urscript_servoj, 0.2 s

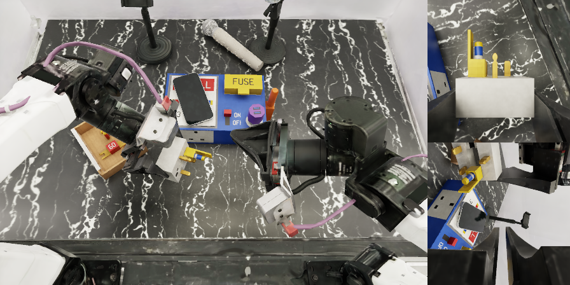R joints 34 57 43 -11 -44 -97, 220 -43 253, 14 94 -32, 22 29 93, 9. L joints -24 89 74 -70 55 84, 214 82 188, -27 -78 -56, -94 34 -3, 72. Camera -2 1 717, 42 0 -91, 0 -100 0
servoj([0.5900, 0.9992, 0.7456, -0.1906, -0.7725, -1.7011]) # right
rq_move(229) # right
servoj([-0.4117, 1.5464, 1.2967, -1.2191, 0.9656, 1.4634]) # left
rq_move(52) # left

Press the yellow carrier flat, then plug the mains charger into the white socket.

servoj([0.5017, 1.1995, 0.4634, 0.5000, -1.1168, -1.6892]) # right
rq_move(232) # right
servoj([-0.4051, 1.5459, 1.2961, -1.3335, 1.0072, 1.5205]) # left
rq_move(168) # left
